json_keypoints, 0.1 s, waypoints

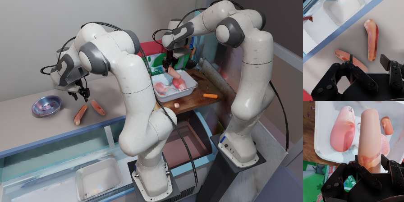R 584 -103 632, -3 6 -100, -34 94 7, 56. L 527 517 591, -3 -1 -100, 55 83 -2, 66. Camera -427 391 1422, 67 -24 -70, -33 -94 0
{"right": {"points": [587.2, -110.6, 752.1, 596.7, -138.5, 629.8, 571.0, -67.5, 635.0]}, "left": {"points": [531.2, 518.4, 710.6, 551.3, 553.4, 589.6, 503.5, 481.5, 591.7]}}

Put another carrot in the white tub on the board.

{"right": {"points": [587.6, -111.9, 752.0, 589.9, -120.6, 631.1, 578.1, -87.5, 633.6]}, "left": {"points": [542.2, 554.3, 686.6, 561.4, 593.3, 566.5, 522.8, 514.9, 566.7]}}
